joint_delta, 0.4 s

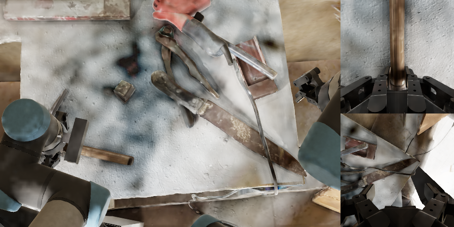R joints -205 -116 117 -89 -89 18, 330 -200 302, -2 2 -100, -68 -73 0, 85. L joints -188 -111 160 -139 -90 83, 223 305 29, -1 0 -100, -100 2 1, 23. Camera 108 22 1088, 22 4 -97, 20 -98 0

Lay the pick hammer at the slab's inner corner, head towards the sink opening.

L500500500500500500532
